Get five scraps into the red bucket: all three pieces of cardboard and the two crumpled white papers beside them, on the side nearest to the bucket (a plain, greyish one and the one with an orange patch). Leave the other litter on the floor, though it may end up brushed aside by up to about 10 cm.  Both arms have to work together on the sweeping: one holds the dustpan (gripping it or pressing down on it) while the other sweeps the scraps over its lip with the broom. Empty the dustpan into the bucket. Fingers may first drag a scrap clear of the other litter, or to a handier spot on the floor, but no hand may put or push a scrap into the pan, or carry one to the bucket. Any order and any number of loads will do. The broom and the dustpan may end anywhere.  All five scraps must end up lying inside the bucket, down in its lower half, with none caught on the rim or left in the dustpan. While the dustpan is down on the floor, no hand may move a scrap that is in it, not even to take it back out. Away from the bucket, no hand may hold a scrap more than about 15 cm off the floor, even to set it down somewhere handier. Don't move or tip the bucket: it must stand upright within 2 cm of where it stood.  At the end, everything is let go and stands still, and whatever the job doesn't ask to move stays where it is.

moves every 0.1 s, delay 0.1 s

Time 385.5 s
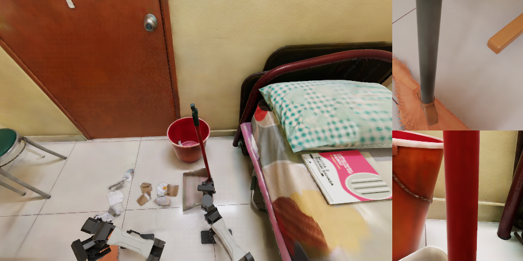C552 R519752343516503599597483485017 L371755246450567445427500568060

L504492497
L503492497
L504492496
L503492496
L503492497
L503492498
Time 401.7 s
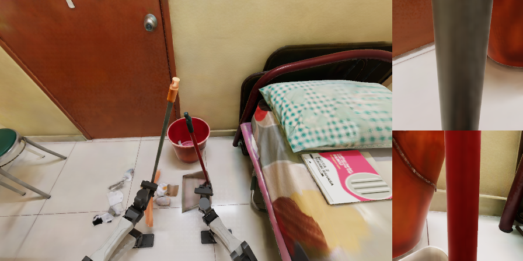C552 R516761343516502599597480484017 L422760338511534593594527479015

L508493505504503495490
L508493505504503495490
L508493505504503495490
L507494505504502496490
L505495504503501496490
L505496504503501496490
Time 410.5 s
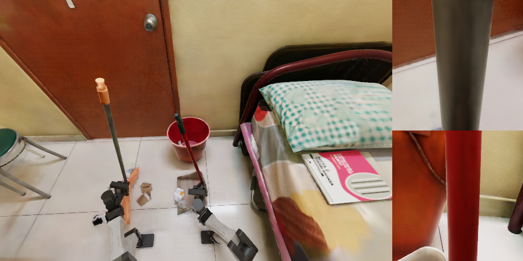C552 R507761342516501599597480484016 L381758339505528596596524488015

L507503499499504498490
L506501499499504498490
L506501500500504498490
L505500500500503498490
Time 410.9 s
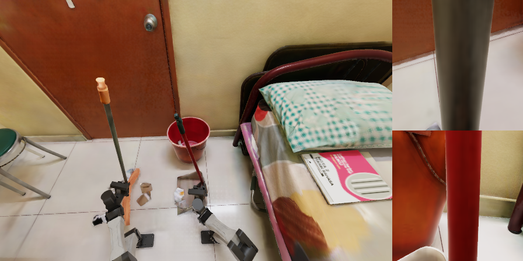C552 R507761342516501599597480485016 L381759339506529595596523487015

L505500500500503498490
L505500500500503498490
L505500500500503498490
L505500500500503498490
L505500500500503498490
L504500500500503499490
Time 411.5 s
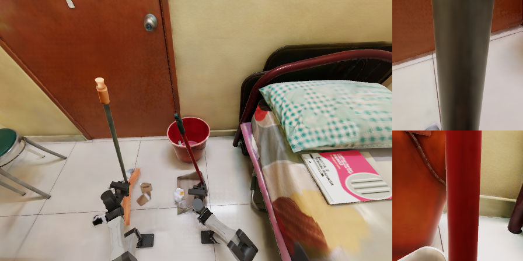C552 R507761342516501599597480485016 L382759339507529595596522486015

L503500500
hold
hold
hold
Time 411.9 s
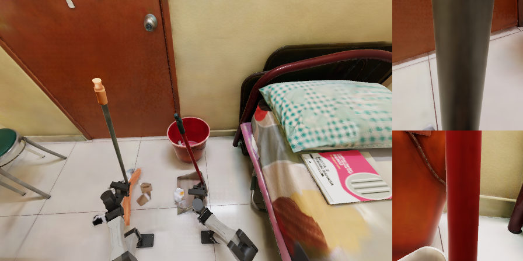C552 R507761342516501599597480485016 L382759339509529595596522484015

hold
R500499500 L500506498
R500500500 L499513497500499500490
L501527492496498498490
R500501500 L504540487493497496490
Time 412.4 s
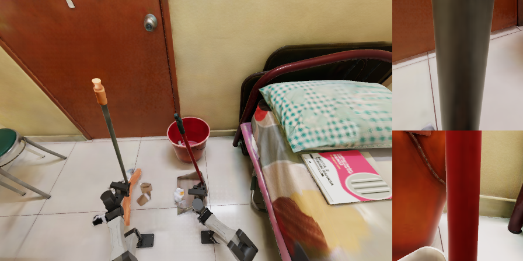C552 R507761342516501599597480485016 L382761338509530595596521484015

L506547484491497494490
L504536487493497495490
L504535487493497495490
L506544483490497493490
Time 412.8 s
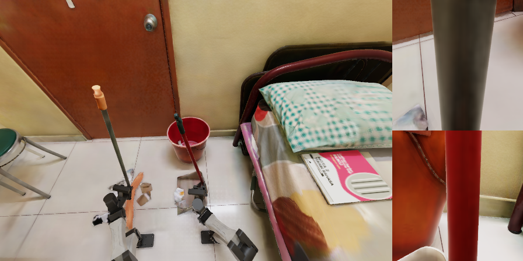C552 R507761342516501599597480485016 L384768336510533594597518483015

L507542483490497493490
L507539484489497492490
L514539484488499490490
L520541483486501487490
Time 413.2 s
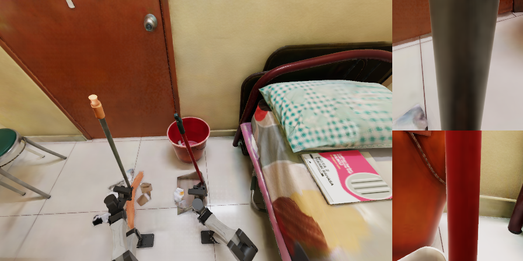C552 R507761342516501599597480485016 L384770335510532594597519484015

L532542482486500489490
L543543481485500490490
L552543480484499492490
L546543479483496493490
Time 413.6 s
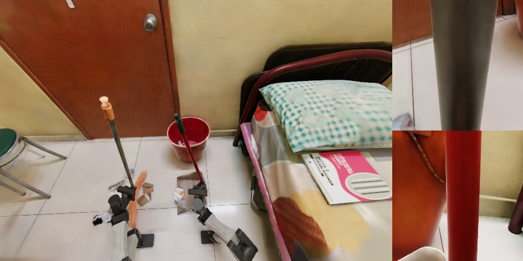C552 R507761342516501599597480484016 L395770335515531594595520478015

L537542480483493495490
L531541481484490497490
L529538483486489499490
L528535485488489500490
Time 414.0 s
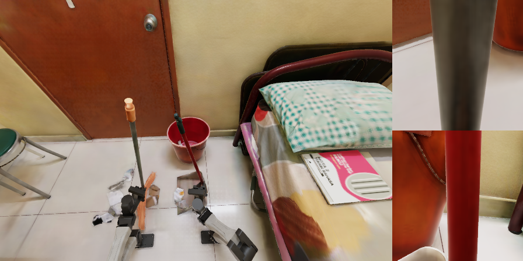C552 R507761342516501599597480484016 L409770334518532593595520475015

L525531487490489500490
L524527489491488501490
L526524491492489500490
L529521492493490499490
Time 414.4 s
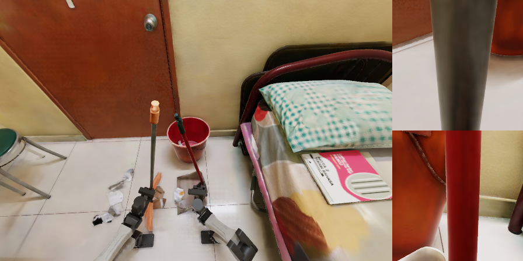C552 R507761342516501599597480484016 L422770333516532594594523476015

L529519493495490498490
L531517493496491498490
L534515493496492497490
L535513494497493496490
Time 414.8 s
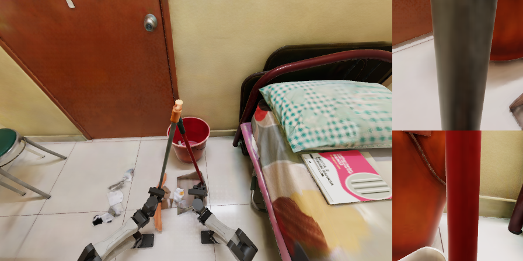C552 R507761342516501599597480484016 L436770333512532594595525480015

L536513493497493495490
L536514493497494495490
L535513493497495494490
L533512494497497493490
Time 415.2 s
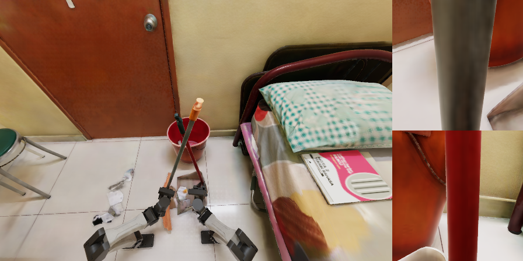C552 R507761342516501599597480484016 L447770334508531595595525483015

L524513494497497495490
L517514495497497496490
R496501499 L504517494497496501490
R493501499 L493519494496496504490
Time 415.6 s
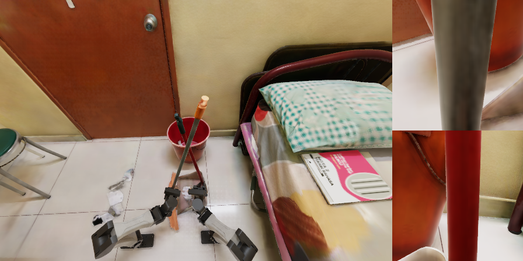C552 R507761342516501599597480484016 L455770334507531595597522486015

R485501499 L491519493496497504490
R479500498 L492519493496497504490
R474499498 L492519493496497504490
R470499499 L493520493496498504490
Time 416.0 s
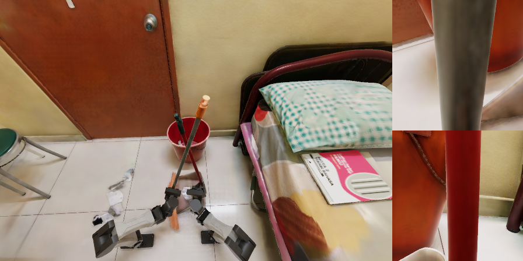C552 R504762341520500598596480480016 L455770334505530595596523487015

R474500500499496499490 L491519493495498505490
R479501500499495500490 L491518493495498505490
R483501500499494500490 L494503495497498501490
R483501501499494500490 L496488497500498497490
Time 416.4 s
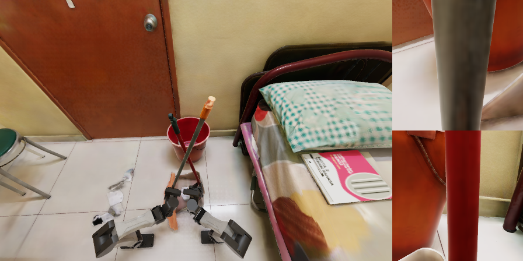C552 R502761341522499597595480478016 L454770334503531595596526489015

R484501501499494500490 L498474500502498493490
R485500501499494500490 L499474500503498492490
R487500502499495500490 L491472500504500491490
R488500502499495499490 L479475499503500492490
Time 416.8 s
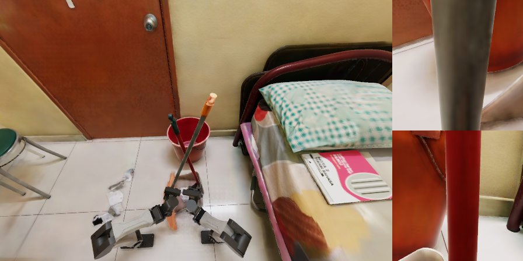C552 R500762341521500598596481480016 L454765333505531595596523488015

R492498502499496499490 L464482498502501495490
R494497502499496499490 L456491497501502499490
R494497502499496499490 L456504496499504504490
R494497502499496499490 L462512497497504508490
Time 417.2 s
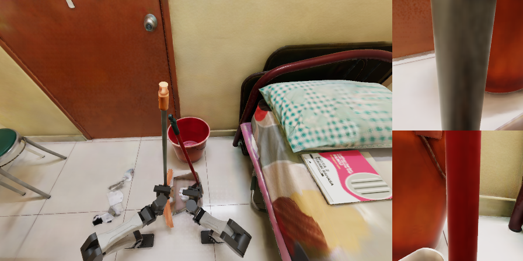C552 R500762341520500598596481481016 L441756335507526596598514489015

R494497502499496499490 L472515497497505509490
R494497502499496499490 L478514497497505508490
R494497502499497499490 L482513497498504507490
R494497502499497499490 L484510498498503505490
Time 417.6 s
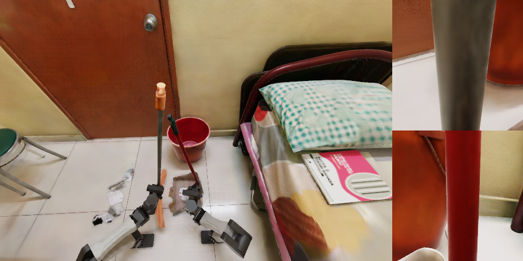C552 R500762341519500598596480482016 L433758335508528596597520486015

R494497502499497499490 L487508499499502504490
R494497502499497499490 L489508499499502504490
R494497502499497499490 L490508498499501503490
R494497502499497499490 L491508497499501503490
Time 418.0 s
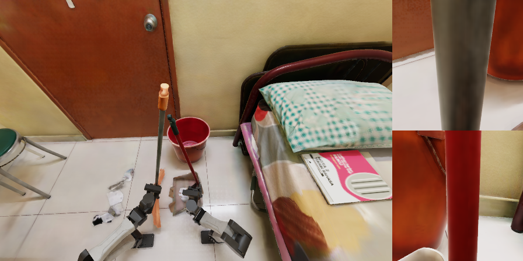C552 R500762341519500598596481482016 L430758336509529595596522484015

R494497502499497499490 L493505497
R495497502 L494502497
R495498501 L495503497
R497498501 L495502498
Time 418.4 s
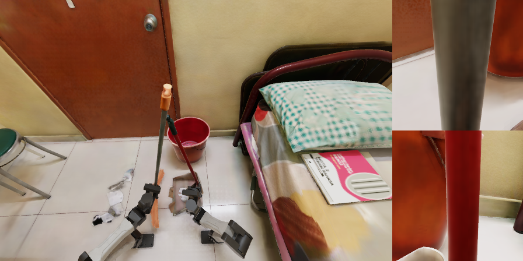C552 R499761341517501599597480484016 L429759335510531595596524482015

R499499501 L496500498
R499499501 L496499499
L497499499
L497499499
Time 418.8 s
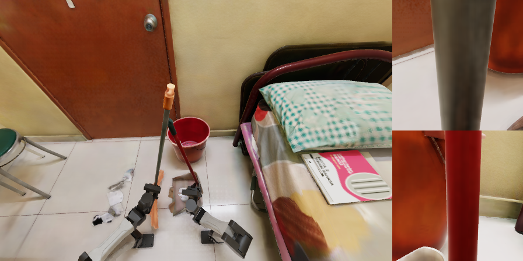C552 R498761341516501599597480484016 L428759335510531594595524482015

L497499499
L497499499
L497498499
L497499499
L497499499
L497500499
L497500499
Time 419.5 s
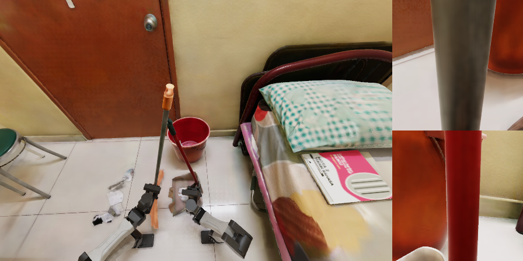C552 R498761341516501599597479485016 L428759335510531595595524482015

L497500500
L496500500
L497500499
L497500499
L497500499
L497500500
L497500500
L497500499
L497500499
L497500499
L497500499
L497500499
L497501500
L497502500
L497503500
L498503500
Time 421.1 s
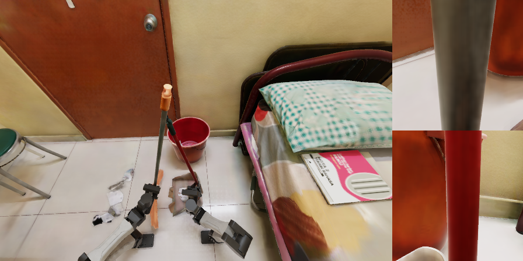C552 R498761341516501599597479485016 L428758335510530595596524483015

R501498500500500502490 L498503500
R503496500501500504490 L499503500
R505494500501500506490 L498503500
R508493499501500509490 L498503500
R510491499502501512490 L498503500
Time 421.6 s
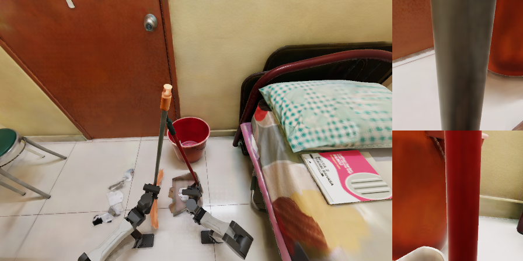C552 R499761341515502599597479486016 L428758335510530595596524483015

R510490499503501515490 L499503500
R510486499504501518490 L499503500
R510482499505501521490 L499502500
R512478498505501524490 L499502500
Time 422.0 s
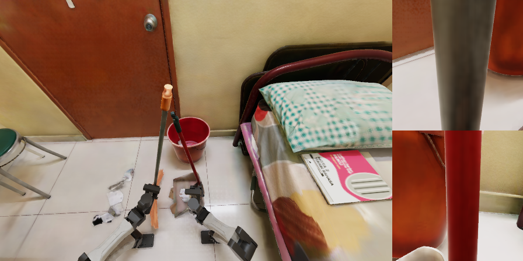C552 R502760341514505599598484487016 L428758335510530595596524483015

R513474497505502525490 L499502500
R514471496504501527490 L499502500
R514468496504501528490 L499502500
R515468496504501529490 L499502500
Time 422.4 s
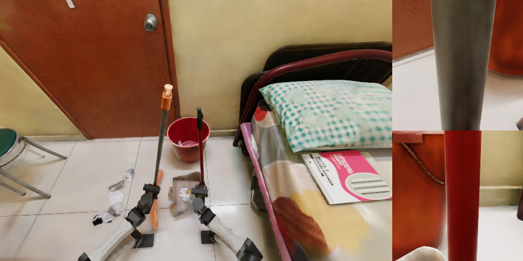C552 R507757339515507599599497486016 L428759335509530595596524483015

R514471496504500528490
R515471499504499526490
R517469501504499524490 L500498501
R519462507504499522490 L500497501
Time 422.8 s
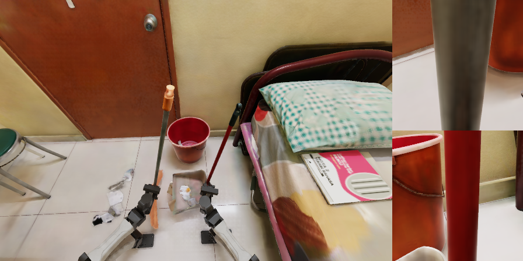C552 R516750339516513598597516482016 L427760335509531595596524483015

R518455511506497521490 L500498501
R517451514507496520490 L501498501
R515450516507495519490 L501498501
R513451516507494518490 L501498501
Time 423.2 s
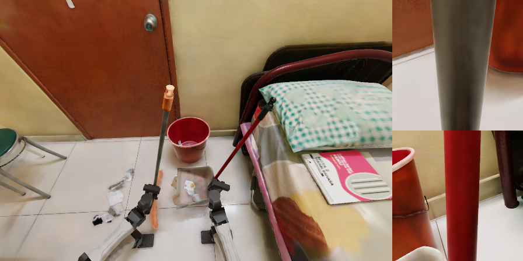C552 R528741342519517597593528477016 L427759335509531595596524483015

R513450517507493517490 L501498501
R513449516508494516490 L502498501
R513447517508494516490 L502498501
R510443516510494514490 L502498501
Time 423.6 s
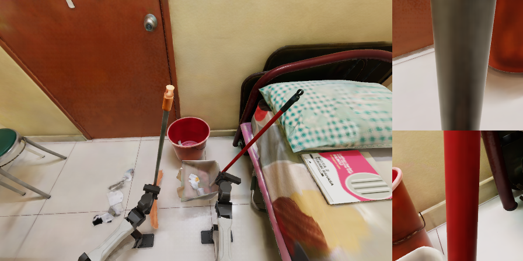C552 R536734347517522596590537476016 L427759335509531595596524483015

R508440515511495512490 L501498501
R503434512513496509490 L501498501
R500429511514496507490 L501498501
R499424509515498504490 L501498501
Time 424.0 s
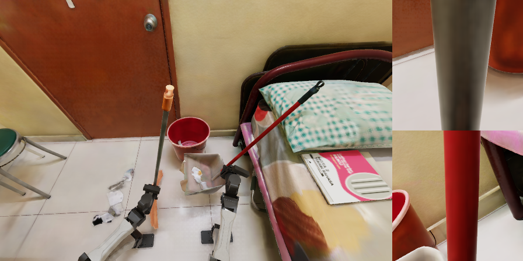C552 R540719353511520597587546480016 L427759335509531595596524483015

R500422508516499503490 L501498501
R501422507516500502490 L501498501
R502424506516501502490
R503426506515502501490
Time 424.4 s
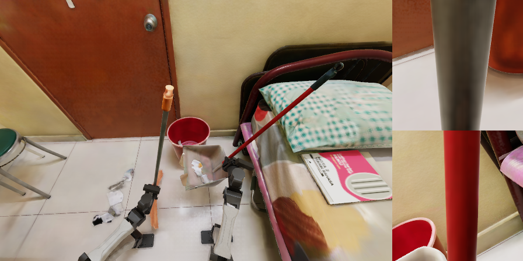C552 R541699356509510599588546487016 L427759335509531595596524483015

R504428506515503500490
R505428506516503499490
R505428506517504497490
R506428505517504496490
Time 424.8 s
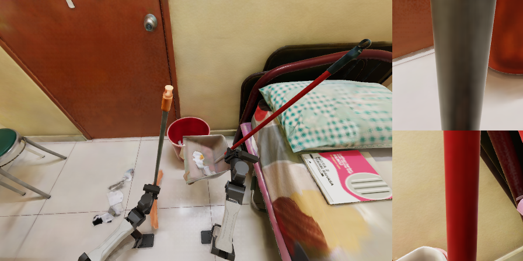C552 R542683359509502600589545491016 L427759335509530595596524484015

R506427505518505495490
R506426504519505494490
R505425502519506494490
R505445499515505497490
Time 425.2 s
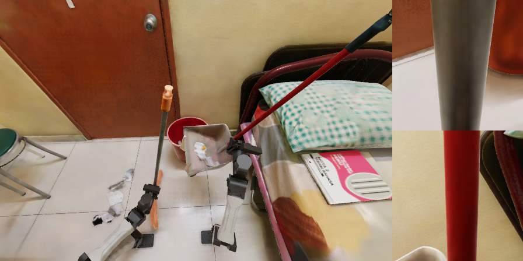C552 R543662364510487599593537496016 L427759335509530595596524484015

R504464496511505500490
R503482494508504502490
R503485495507503503490
R503484495507503503490
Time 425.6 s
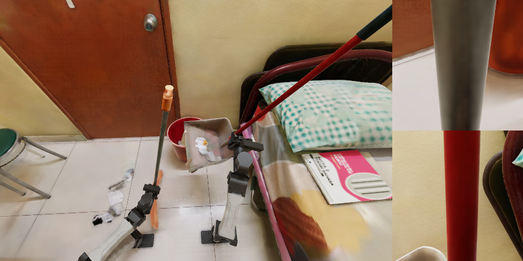C552 R543657364511483598594534496016 L427759335509530595596524484015

R503484495507503503490
R503484495507503503490
R502483495508503503490
R502482495508503503490
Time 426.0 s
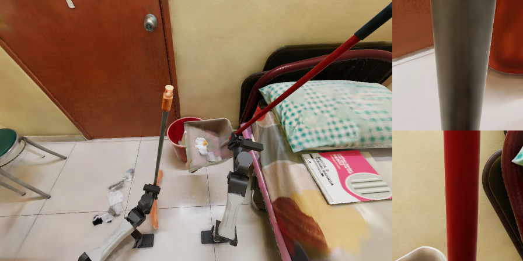C552 R544658364511484598594534496016 L427759335509530595596524484015

R502482495508503503490
R502482495508503503490
R503481495508503503490
R502482495508503504490
R502482495508502503490
R501482495508502503490
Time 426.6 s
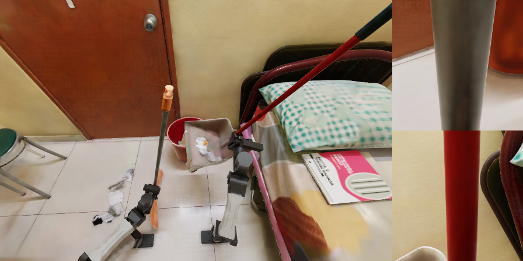C552 R544658364512484598594534494016 L427759335509530595596524484015

R501482495508501503490
R501482495508501503490
R501482495508501503490
R500482495508501503490
R500482495508501503490
R501482495508501502490
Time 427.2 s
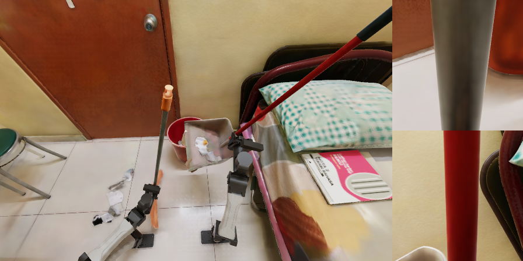C552 R544658364512484598593536494016 L427759335509530595596524484015

R501482495508502502490
R501483495508502501490
R501482495508502501490
R500483495508501501490
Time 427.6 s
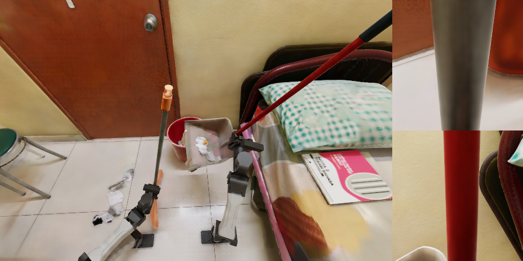C552 R544657364513484598593536494016 L427759335509530595596524484015

R500483495507501501490
R500483495507501501490
R503486501507503501490 L493498501500497499490
R506489507508505501490 L486496503501493498490
R511496518508509502490 L474492505502487496490
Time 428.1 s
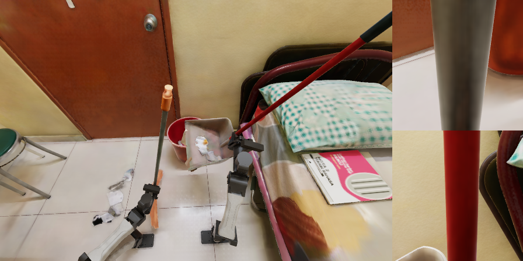C552 R544657364514483598593536493016 L427759335508530595596524484015

R516503529507512502490 L464489506502482495490
R519507534507515502490 L457486506502479493490
R522506537508517501490 L456485505503479492490
R523505537509518501490 L456487503502479492490
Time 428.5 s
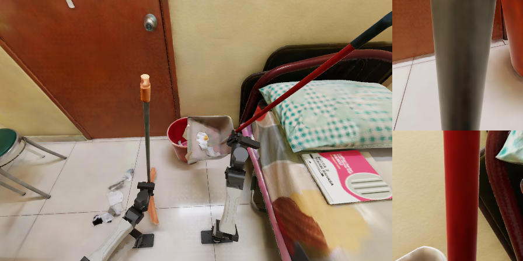C552 R547664375524485596591538484016 L414754339490526596598519505015

R523503536510519500490 L457491501501479492490
R521500535510519500490 L457492500500479493490
R519499533511519500490 L457494500500479493490
R517498533511519501490 L458497497499479493490
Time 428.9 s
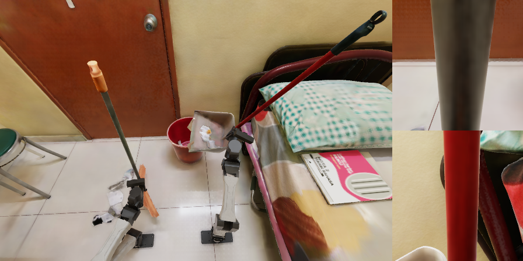C552 R551672387536485592588537471016 L402748340472523593596511526015

R516498532512518501490 L459500494498478493490
R515498531512518501490 L461502486498478494490
R513495529512518500490 L462504480498477496490
R509483522514515497490 L463507472498477497490
